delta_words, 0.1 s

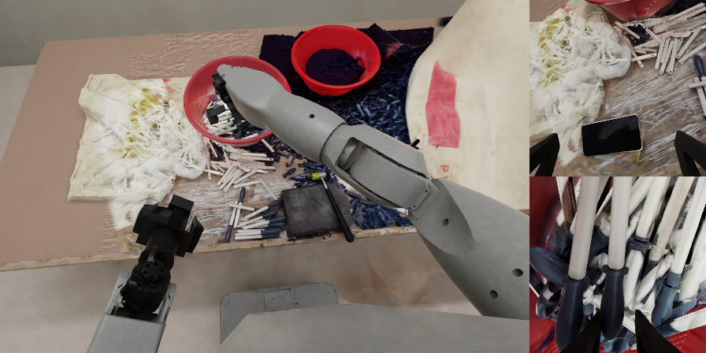R -71 705 542, 10 96 26, -42 -19 88, 26. L -214 603 172, -8 63 77, 88 41 -24, 89. Base. Head -6 66. Camera 841, 0 91 41, 100 0 0

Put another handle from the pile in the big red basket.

R left 6 up 10 near 9 tipnear 1 ccw 2 open 1 L close 1 B500500500
